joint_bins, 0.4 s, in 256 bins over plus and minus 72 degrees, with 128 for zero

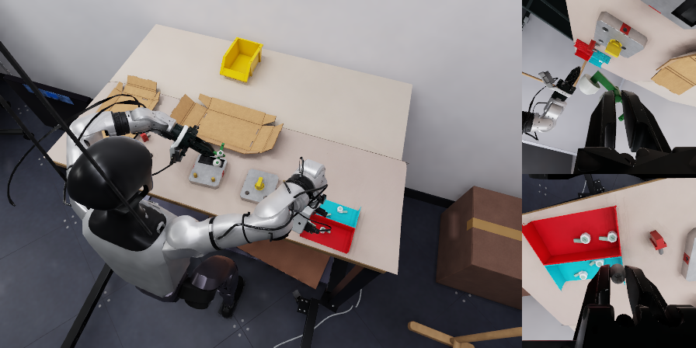R joints -107 -83 116 32 -70 -73 -9, 252 -340 100, 14 -7 -99, 17 98 -5, 15. L joints -86 57 -81 5 83 -26 33, 299 -18 135, 7 -87 -50, 86 30 -41, 8. Camera -145 -360 937, 46 19 -86, 38 -92 0

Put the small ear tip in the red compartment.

151 133 143 155 90 175 76 0 128 128 128 128 128 128 128 0
